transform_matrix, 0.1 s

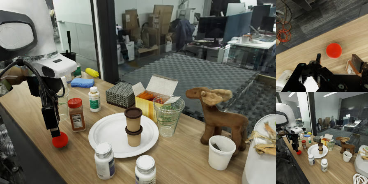R 455 134 70, -1 0 -100, 42 91 0, 68. Camera 304 -337 392, 65 62 -44, 69 -72 -1
matrix: -0.908 0.420 -0.005 0.455 0.420 0.908 -0.001 0.134 0.004 -0.003 -1.000 0.070; gripper: 0.068

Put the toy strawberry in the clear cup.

matrix: -0.907 0.420 -0.005 0.456 0.420 0.907 0.002 0.134 0.005 0.000 -1.000 0.040
